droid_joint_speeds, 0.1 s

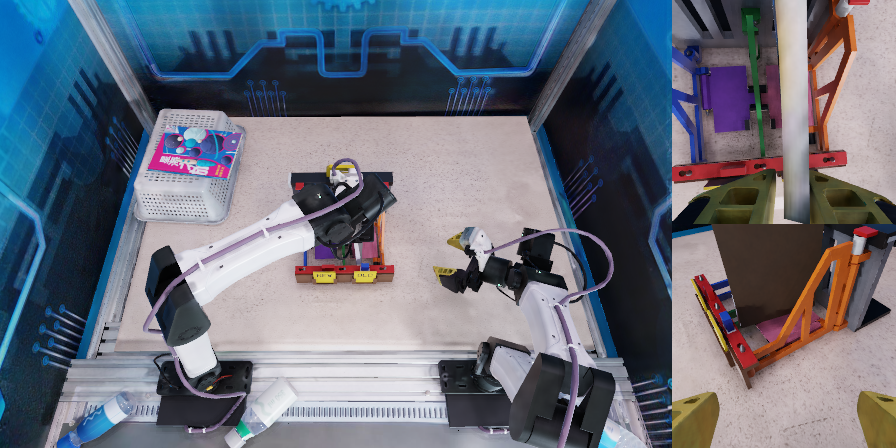R joints -17 57 25 -27 -64 -56, 228 -219 150, 48 79 -37, 85 -52 0, 69. L joints -58 100 97 -63 -20 -52, 263 -13 229, 48 -14 -86, -7 -99 12, 13. Camera -151 12 970, 49 1 -87, 0 -100 -1

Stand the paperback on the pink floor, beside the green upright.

[0.00, 0.00, 0.00, 0.00, 0.00, 0.00, 0.25, 0.02, -0.03, -0.13, 0.12, 0.01, 0.02, 1.00]
